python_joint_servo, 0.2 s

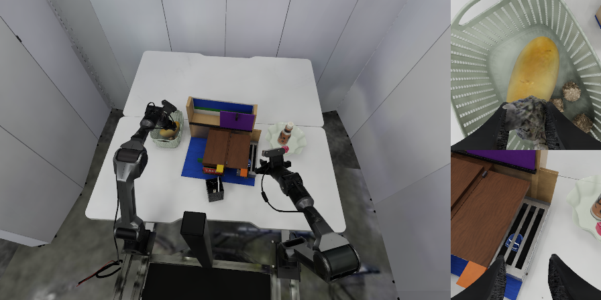R joints 20 68 -43 -1 21 2, 318 -192 230, 72 25 -65, 33 -94 0, 32. L joints -3 125 -107 5 50 23, 540 301 122, 41 5 -91, -41 -88 -24, 27. Camera -158 -44 1065, 52 3 -85, 9 -100 3
right.servo_j([0.349, 1.187, -0.750, -0.022, 0.359, 0.027])
right.gripper.move(0.032)
left.servo_j([-0.060, 2.183, -1.870, 0.090, 0.872, 0.400])
left.gripper.move(0.027)

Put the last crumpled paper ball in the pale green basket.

left.servo_j([-0.055, 2.198, -1.817, 0.096, 0.797, 0.396])
left.gripper.move(0.000)
